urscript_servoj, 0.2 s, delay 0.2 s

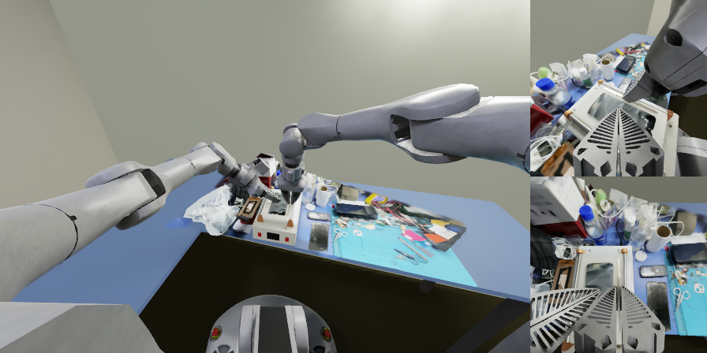R joints 9 -15 -115 -60 163 -23 -57, 427 -80 120, 34 -8 -94, -23 -97 0, 7. L joints 23 19 59 -45 -20 20 -58, 436 -25 121, 21 -68 -70, -96 -29 -1, 0. Base. Camera -238 25 630, 86 1 -50, 1 -100 0
servoj([0.1578, -0.2589, -2.0114, -1.0471, 2.8405, -0.4034, -0.9998]) # right
rq_move(240) # right
servoj([0.4023, 0.3331, 1.0272, -0.7856, -0.3421, 0.3514, -1.0160]) # left
rq_move(255) # left
set_base([0.000, 0.000, 0.0000])

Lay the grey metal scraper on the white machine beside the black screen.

servoj([0.1622, -0.2665, -2.0122, -1.0664, 2.8393, -0.3996, -1.0038]) # right
rq_move(211) # right
servoj([0.4017, 0.3298, 1.0306, -0.7772, -0.3402, 0.3549, -1.0172]) # left
set_base([0.000, 0.000, -0.0006])
